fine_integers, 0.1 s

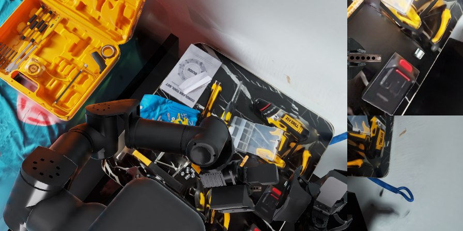R 463 -230 170, 81 12 -57, 14 -99 -1, 105. L 357 -98 31, 28 -36 -89, -80 -61 0, 12. Camera 43 -71 1364, 26 19 -95, 59 -81 0
46289,-23041,17010,-27169,-1860,-14141,10460,35715,-9839,3054,25687,-12724,6273,1156

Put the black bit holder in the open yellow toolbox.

46288,-23040,17010,-27169,-1861,-14141,10460,35879,-8754,7621,25628,-12714,6354,0
